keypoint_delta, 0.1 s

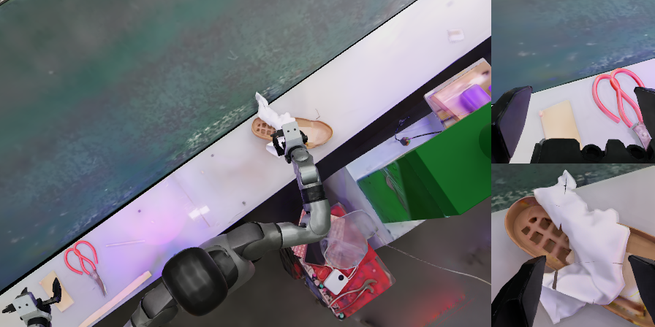R 123 1392 310, -22 73 65, 95 2 30, 65. L -571 1325 -139, -23 60 77, 96 -1 29, 81. Camera 1468, 0 99 15, 100 0 0

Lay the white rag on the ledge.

R507495505501496512512492508 L500500500500500500500500500
